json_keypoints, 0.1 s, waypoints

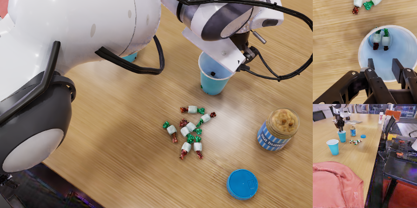R 765 -93 133, 3 -2 -100, -1 100 -2, 33. Camera 299 -316 921, 30 30 -91, 70 -72 0
{"arm": {"points": [760.8, -91.0, 252.6, 764.9, -119.5, 133.1, 764.3, -66.3, 132.2]}}

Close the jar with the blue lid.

{"arm": {"points": [729.4, -118.2, 284.6, 729.7, -145.0, 164.6, 728.7, -90.9, 164.7]}}
